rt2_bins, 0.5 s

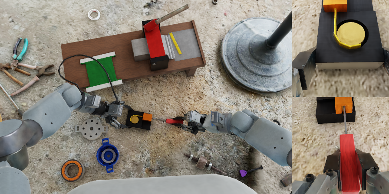R 350 -115 30, 19 79 -58, 97 -23 0, 18. L 374 53 16, -16 -74 -65, -97 23 -2, 70. Camera 104 7 1197, 29 -2 -96, -5 -100 0

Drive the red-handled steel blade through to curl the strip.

0 129 138 129 128 128 128 255 128 128 128 128 128 128 182
